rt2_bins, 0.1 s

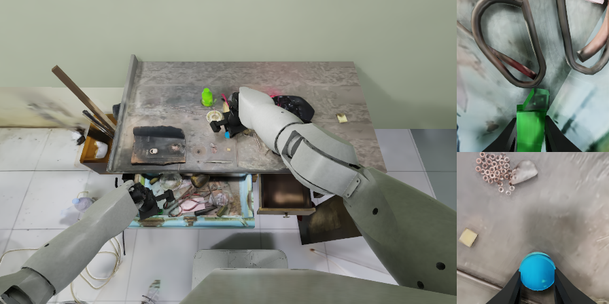R 643 57 17, -11 23 -97, 89 45 0, 28. L 324 370 -70, -10 -4 -99, -92 -38 11, 25. Base. Head 0 66. Camera 162 60 879, 41 0 -91, 0 -100 0

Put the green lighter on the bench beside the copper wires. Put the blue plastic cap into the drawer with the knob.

0 128 127 127 128 128 128 255 128 128 128 128 128 128 255 128 128 128 128 128
